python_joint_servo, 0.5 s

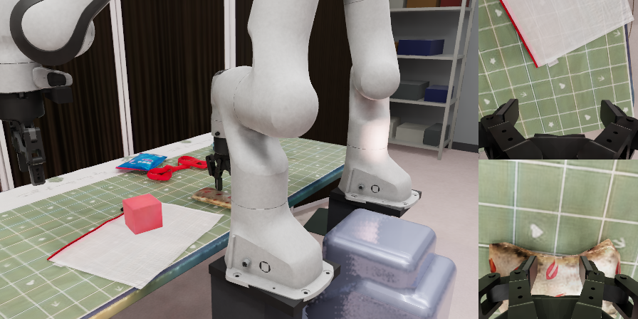R joints 32 11 11 -156 -7 167 85, 287 29 30, 0 2 -100, -99 -15 0, 45. L joints 69 -16 -24 -148 -9 133 108, 299 548 212, 0 0 -100, -98 19 0, 85. Camera -446 832 467, 62 -72 -31, -76 -65 0
right.servo_j([0.555, 0.192, 0.184, -2.720, -0.117, 2.922, 1.481])
right.gripper.move(0.045)
left.servo_j([1.200, -0.282, -0.420, -2.583, -0.156, 2.315, 1.883])
left.gripper.move(0.085)

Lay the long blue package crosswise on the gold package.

right.servo_j([0.518, 0.002, 0.265, -2.716, -0.005, 2.716, 1.400])
right.gripper.move(0.072)
